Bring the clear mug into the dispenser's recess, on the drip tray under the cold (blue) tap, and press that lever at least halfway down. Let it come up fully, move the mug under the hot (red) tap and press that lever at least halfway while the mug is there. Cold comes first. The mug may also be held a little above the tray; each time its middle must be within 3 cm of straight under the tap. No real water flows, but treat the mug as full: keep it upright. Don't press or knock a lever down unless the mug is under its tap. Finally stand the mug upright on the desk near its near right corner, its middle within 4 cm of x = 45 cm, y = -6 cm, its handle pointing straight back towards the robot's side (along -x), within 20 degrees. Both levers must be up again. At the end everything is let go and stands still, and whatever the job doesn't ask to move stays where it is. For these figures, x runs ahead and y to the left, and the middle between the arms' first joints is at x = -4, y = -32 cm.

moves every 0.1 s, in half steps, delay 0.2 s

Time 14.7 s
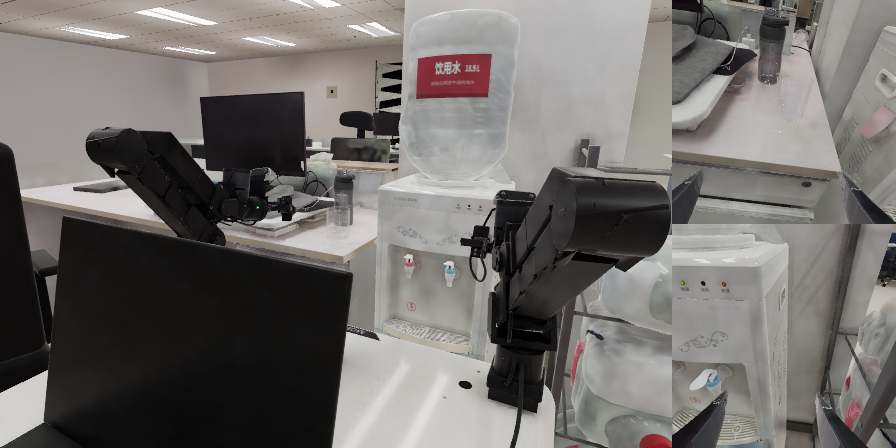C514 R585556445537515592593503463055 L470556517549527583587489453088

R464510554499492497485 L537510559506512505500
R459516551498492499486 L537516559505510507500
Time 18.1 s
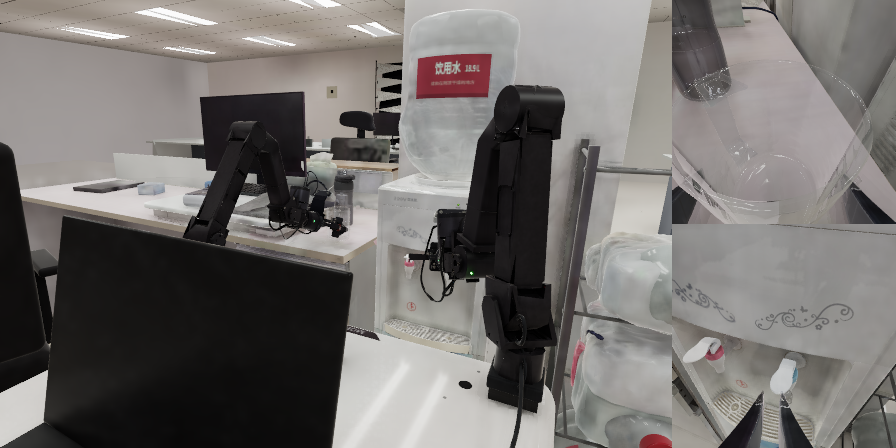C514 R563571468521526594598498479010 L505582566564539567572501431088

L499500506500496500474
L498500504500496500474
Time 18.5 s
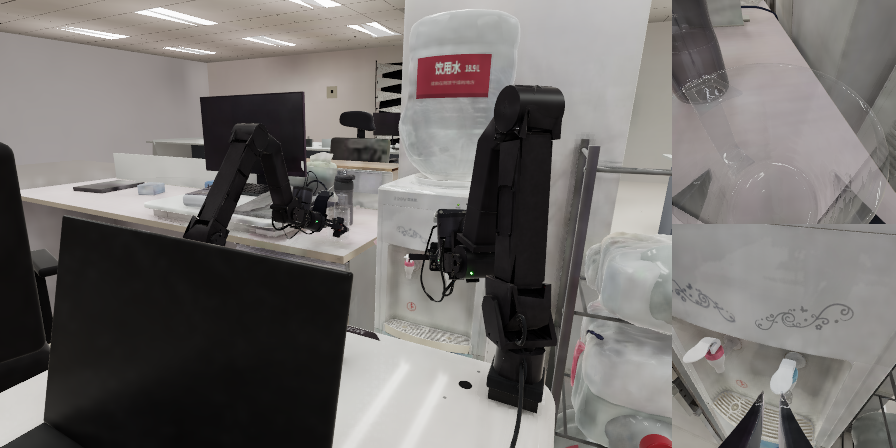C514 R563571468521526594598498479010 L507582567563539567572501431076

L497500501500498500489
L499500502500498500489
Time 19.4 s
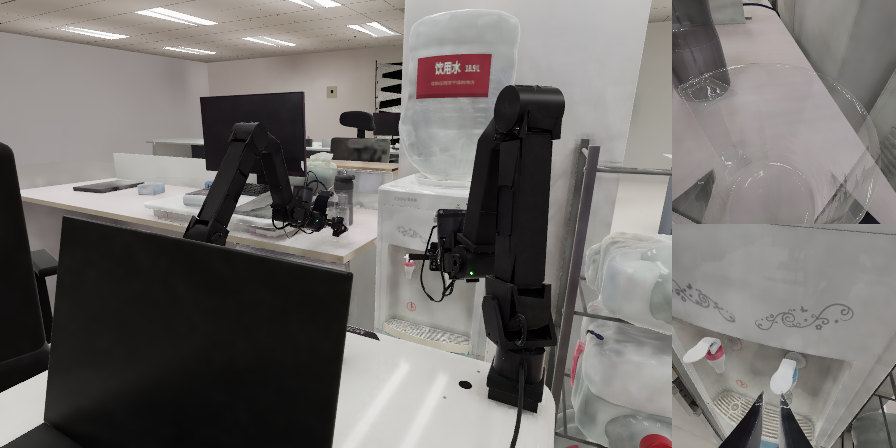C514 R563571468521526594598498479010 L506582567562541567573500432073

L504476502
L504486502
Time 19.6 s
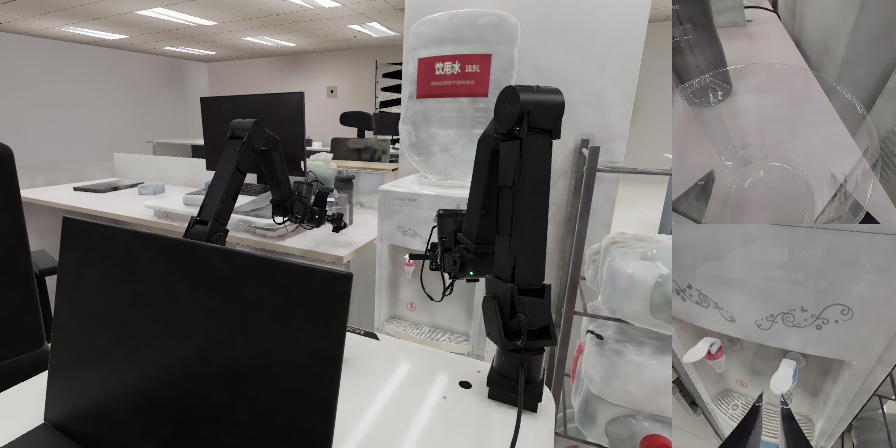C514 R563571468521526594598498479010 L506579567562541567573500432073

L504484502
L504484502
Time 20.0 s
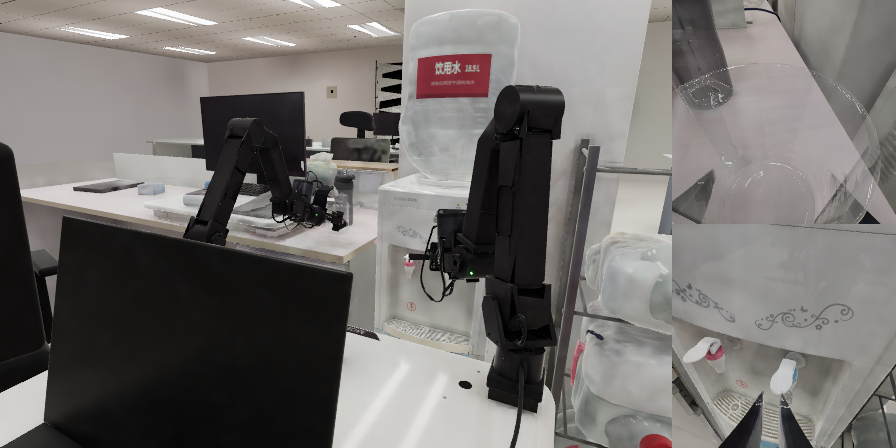C514 R563571468521526594598498479010 L506578567562541567573500432073

L501492503
L501494503
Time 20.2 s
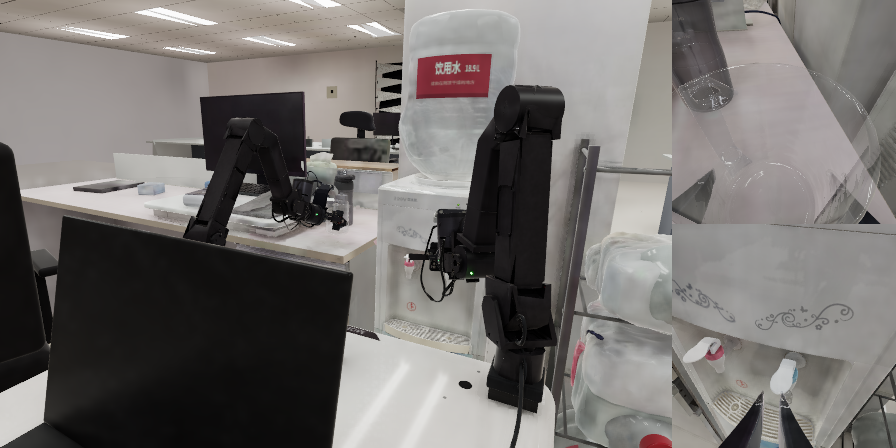C514 R563571468521526594598498479010 L506577567562541567573500432073

L502496501
hold
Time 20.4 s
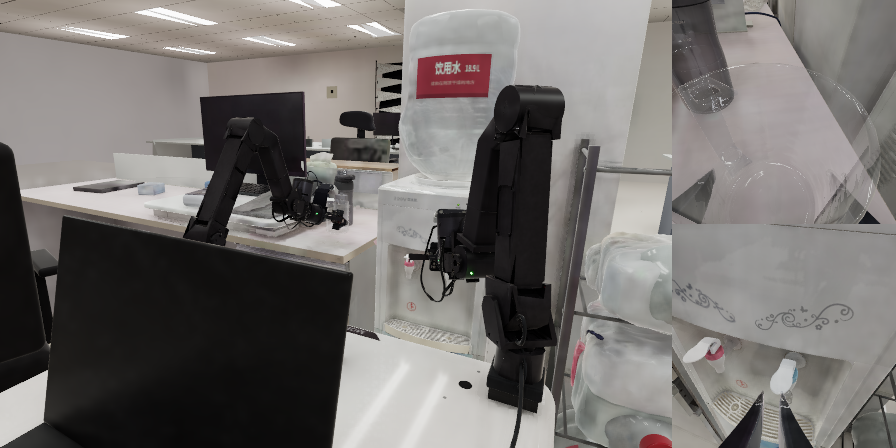C514 R563571468521526594598498479010 L506577567562540567573500432073

hold
hold
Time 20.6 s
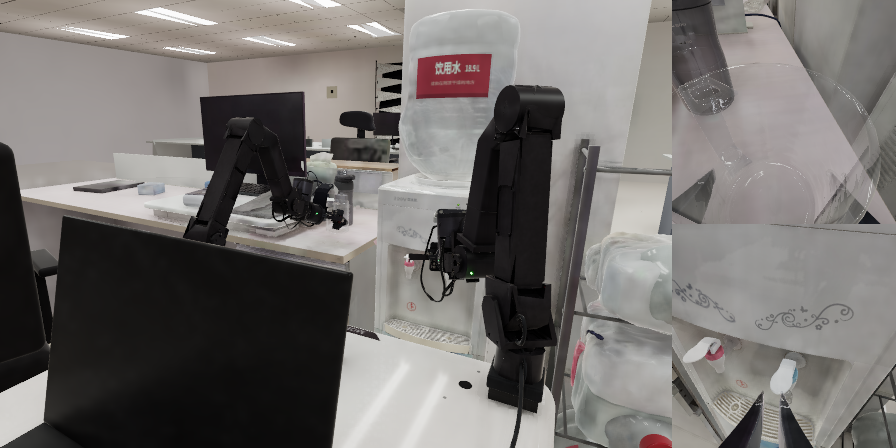C514 R563571468521526594598498479010 L506577567562540567573501432073

L503500472
L505500442500502500490
L509502424500504500490
L507502423501504498490
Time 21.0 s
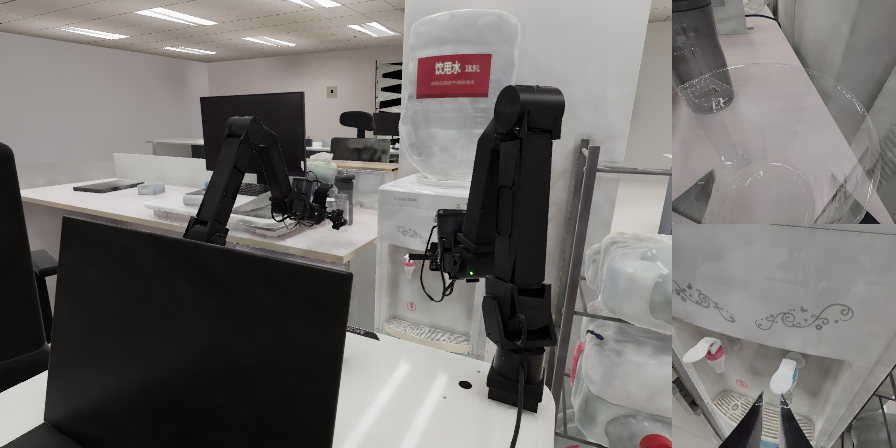C514 R563571468521526594598498479010 L506576564562540567573501432073

L505502427501504498490
L504502426
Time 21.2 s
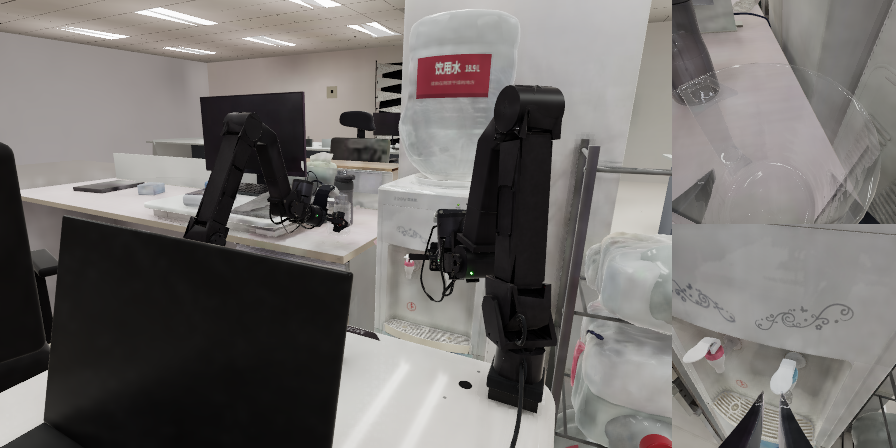C514 R563571468521526594598498479010 L508576557564540566571501430073

L506500425500502500490
L505502424500502500490
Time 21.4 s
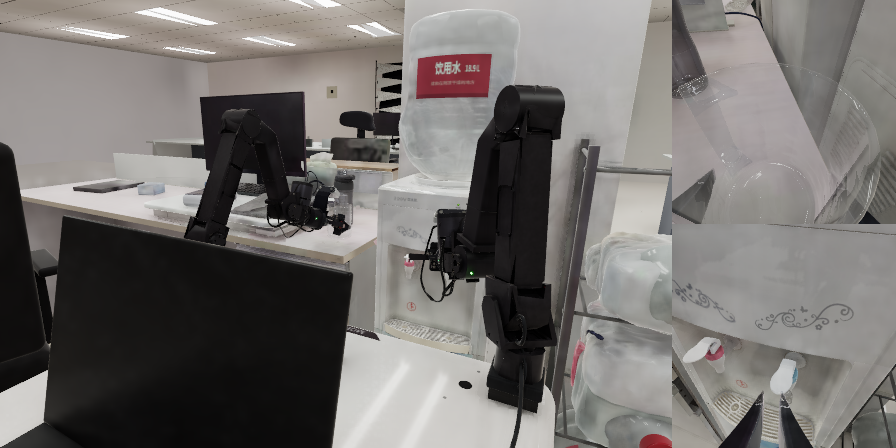C514 R563571468521526594598498479010 L508576549565539565570501429073

L503502454
L501504453498500499490
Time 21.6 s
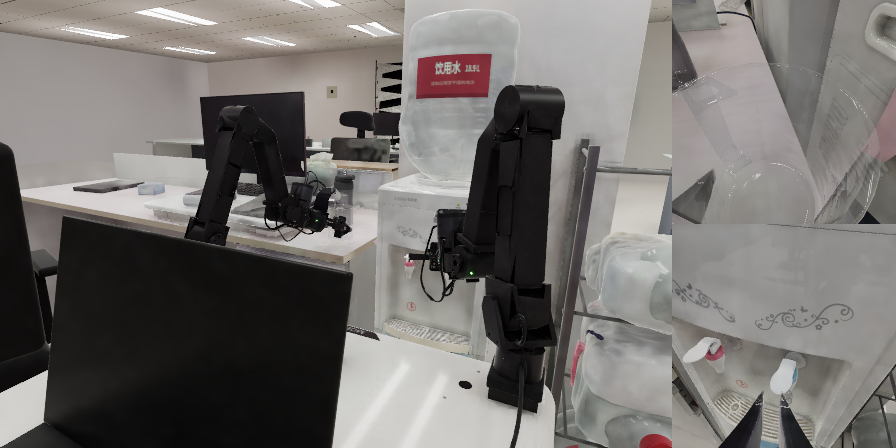C514 R563571468521526594598498479010 L509576542566539564569501428073

L501504440498502499490
L503506423
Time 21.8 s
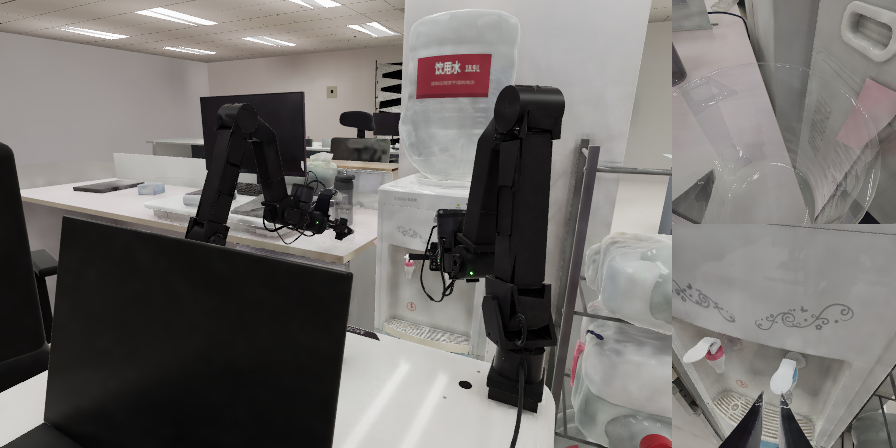C514 R563571468521526594598498479010 L510576537567539564569501427073

L503504450
L501504453499500502490
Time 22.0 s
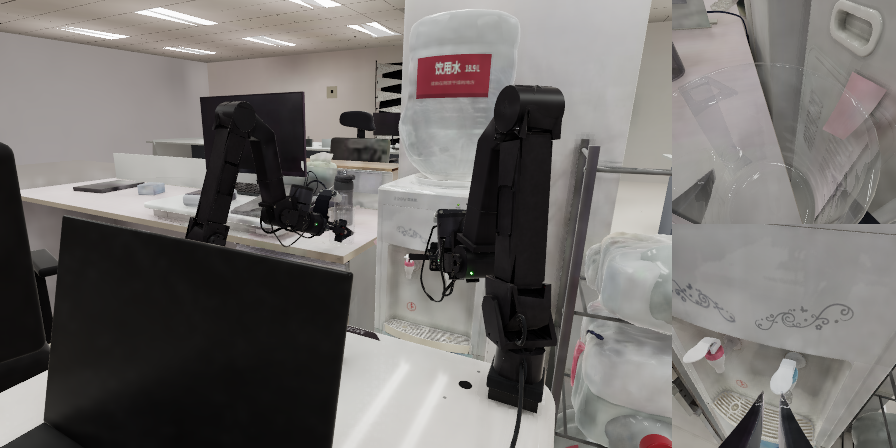C514 R563571468521526594598498479010 L510576531567539563568501427073

L500506442
L505508424499504502490
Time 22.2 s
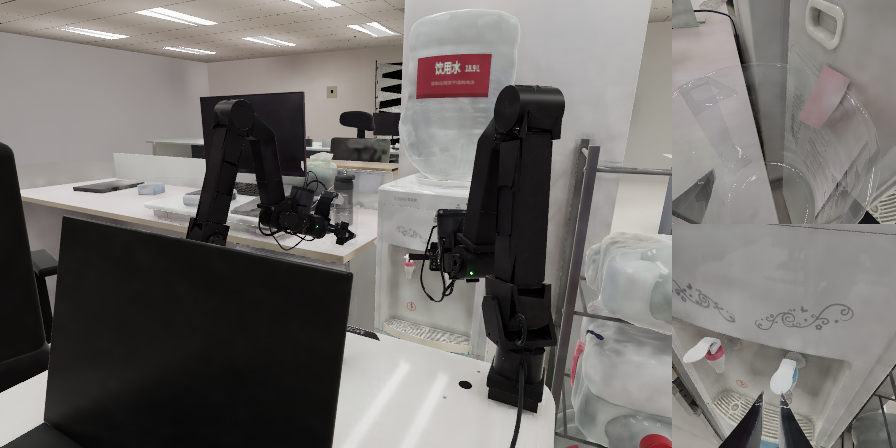C514 R563571468521526594598498479010 L511575525569538562567501426073

L502506452
L504510457
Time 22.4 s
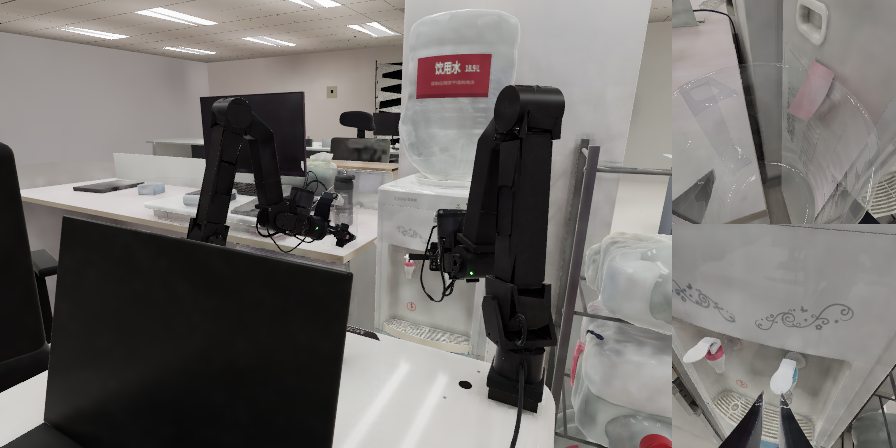C514 R563571468521526594598498479010 L511575519569539561566501425073

L507518445
L513526426497502501490
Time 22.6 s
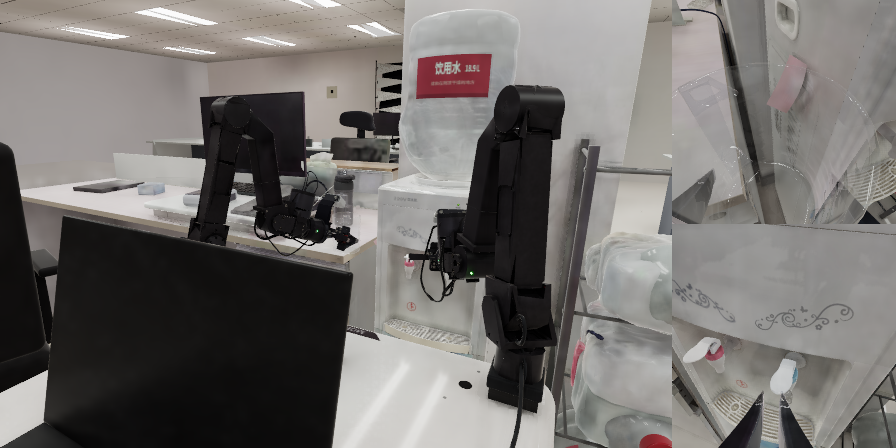C514 R563571468521526594598498479010 L512575514570538560565501424073

L518538437
L525548450
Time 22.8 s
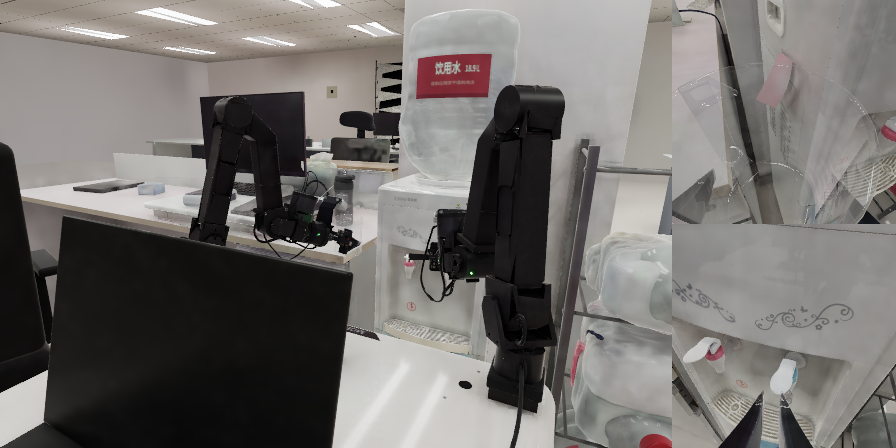C514 R563571468521526594598498479010 L514576508571538560564501423073

L530554454
L531554464
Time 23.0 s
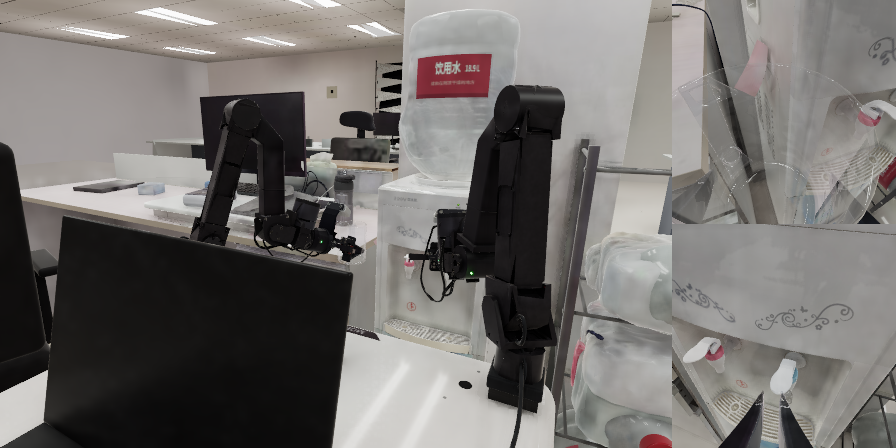C514 R563571468521526594598498479010 L516580502571538559563501423073

L534558472
L534562477
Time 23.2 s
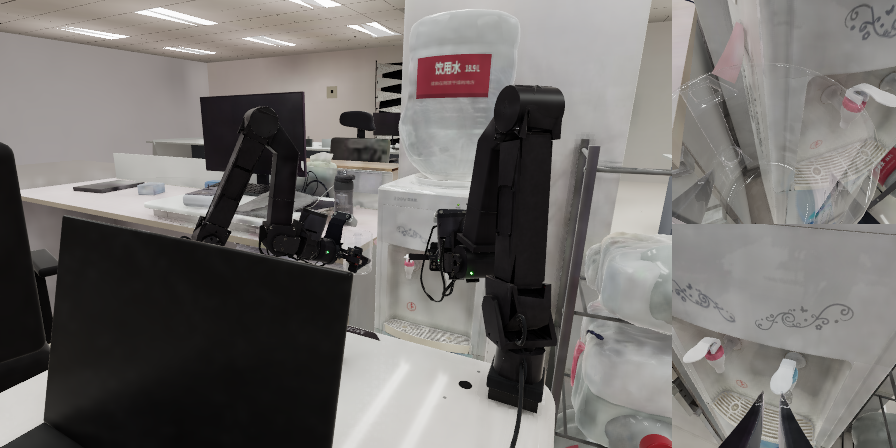C514 R563571468521526594598498479010 L520585497571539558563501422073

L516542486
L516544486
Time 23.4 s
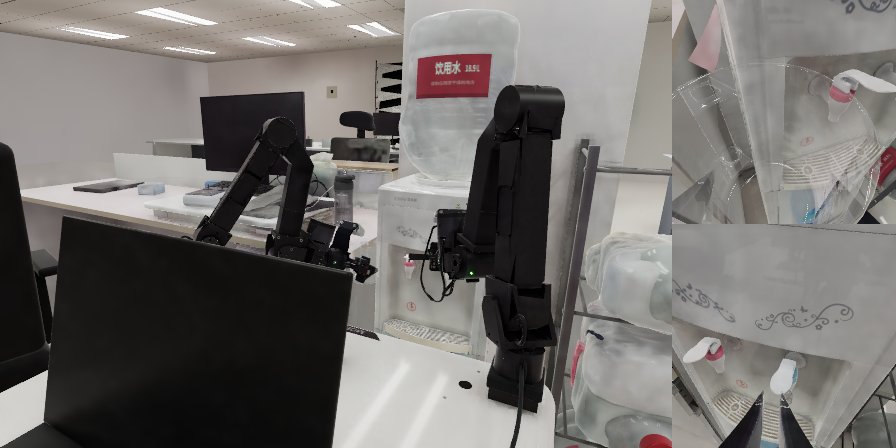C514 R563571468521526594598498479010 L524590495571538559563501423073

L524554483
L530570475
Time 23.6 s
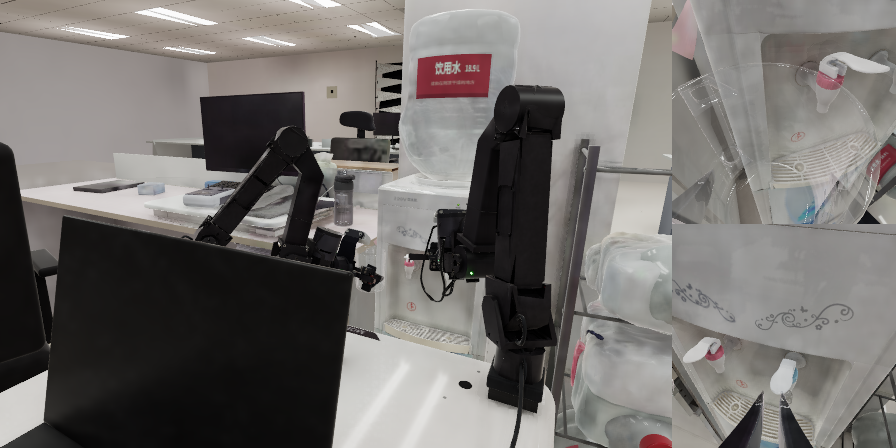C514 R563571468521526594598498479010 L527593493572538559563500423073

L515546483
L513546487
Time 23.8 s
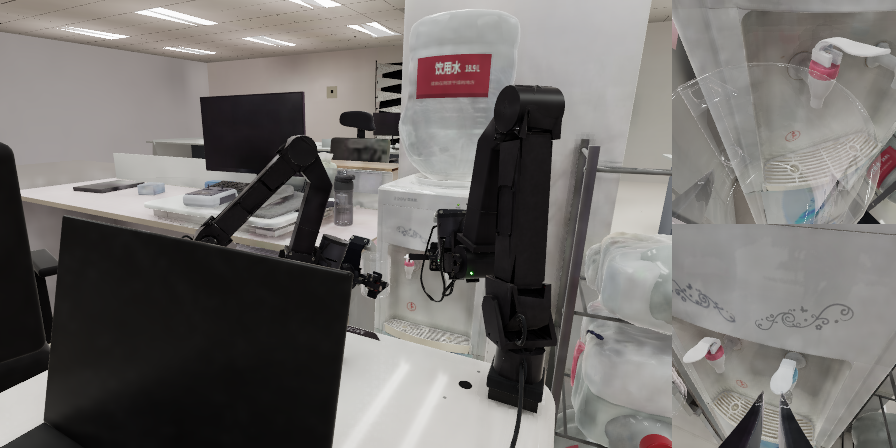C514 R563571468521526594598498479010 L531598491571537559564500423073

L521556484
L529572474499498506490
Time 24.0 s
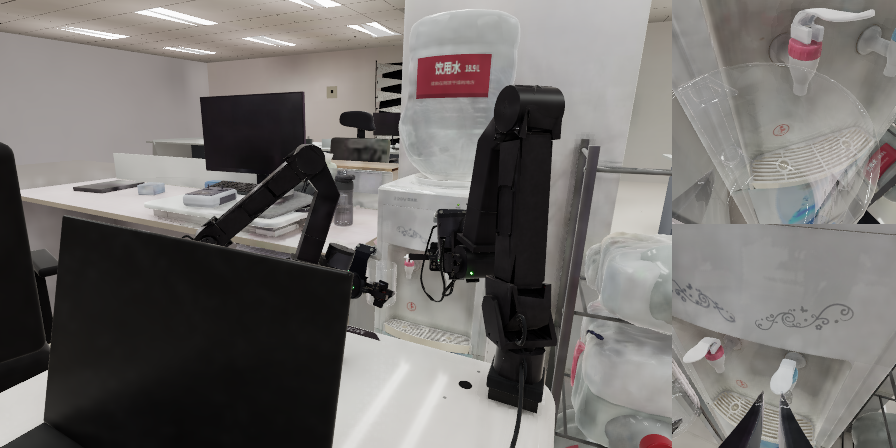C514 R563571468521526594598498479010 L534602489572537559563500423073

L513550482499500506490
L514548485499494506490
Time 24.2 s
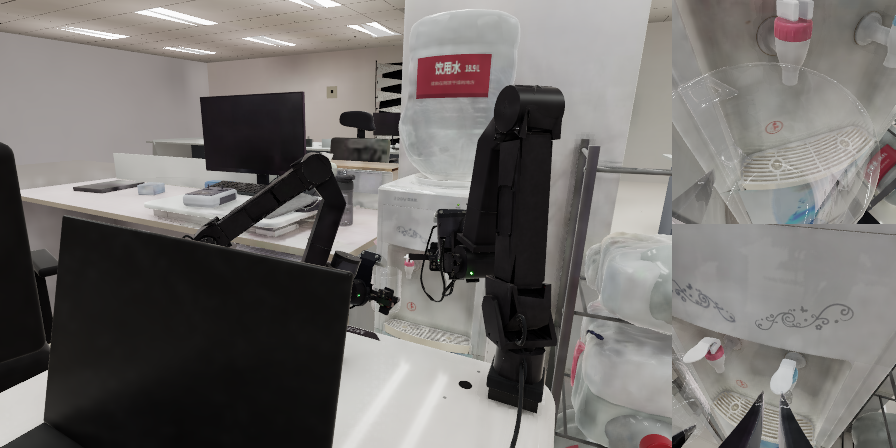C514 R563571468521526594598498479010 L538606487572536559564500423073

L527552482499490506490
L538566474498488508490
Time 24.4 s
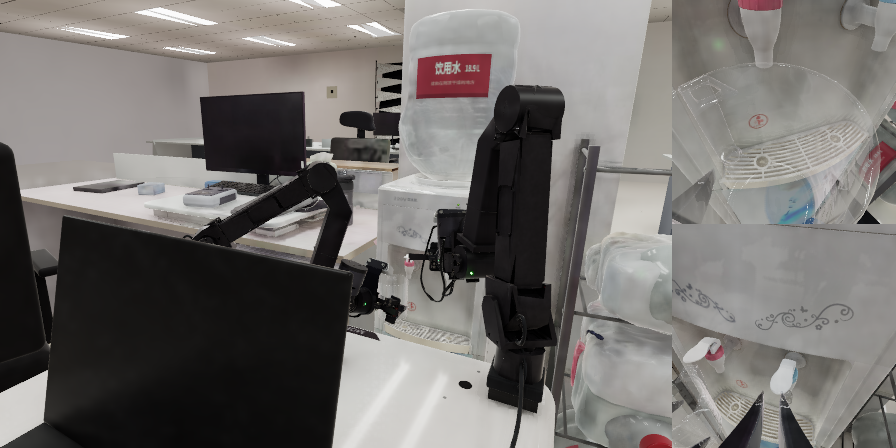C514 R563571468521526594598498479010 L541609485572536559563499423073

L515552483500492509490
L517540488500482509490
